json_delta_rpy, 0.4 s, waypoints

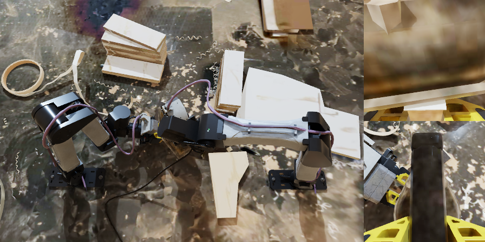R 143 38 173, 54 35 -77, 55 -84 0, 26. L 161 85 43, 3 -96 -29, -100 -3 -1, 16. Camera -179 6 962, 39 1 -92, 1 -100 -1

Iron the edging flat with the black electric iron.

{"right": {"position": {"x": -3.7, "y": -36.6, "z": -9.8}, "rotation": {"roll": -2.8, "pitch": 1.3, "yaw": 0.5}, "grip": 0.00}, "left": {"position": {"x": 0.2, "y": 0.1, "z": 0.0}, "rotation": {"roll": 0.0, "pitch": 0.1, "yaw": 0.0}, "grip": 0.00}}
